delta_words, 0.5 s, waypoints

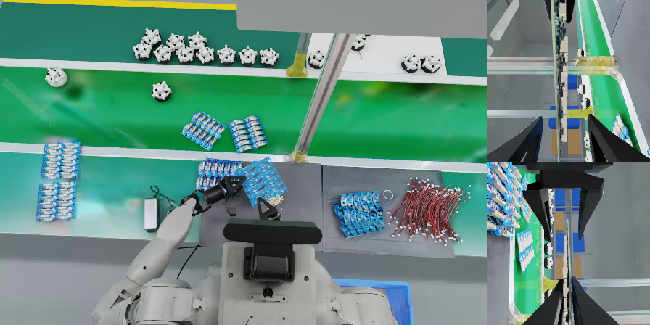R 56 1259 319, -47 -1 88, 1 -100 -1, 8. L -7 1263 396, 89 1 45, -1 100 0, 45. Camera 1424, 0 94 35, 100 0 0

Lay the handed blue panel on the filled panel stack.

R right 0 tipaway 0 close 8 L up 1 away 3 tipaway 0 close 45
